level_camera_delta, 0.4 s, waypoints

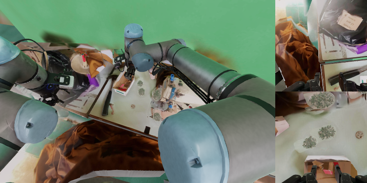R -39 628 483, -8 100 3, -42 -1 -91, 39. L -318 493 270, -1 99 17, 42 -15 90, 40. Camera 756, 0 86 51, 100 0 0

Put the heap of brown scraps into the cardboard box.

R494461481505500512501 L500500500499500501499
